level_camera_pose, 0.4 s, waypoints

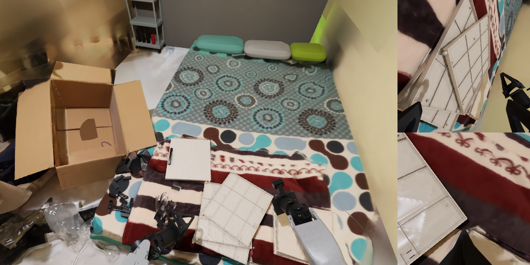R 372 869 374, 0 75 66, 93 -24 28, 0. L -32 853 249, 68 48 55, 37 -88 31, 88. Base. Camera 986, 1 75 66, 100 -1 0
R593717343500575566593476528000 L492713312568548555537412531088 B500500500

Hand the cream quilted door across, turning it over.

R593717344500574567593476527000 L492713312568548555537412531090
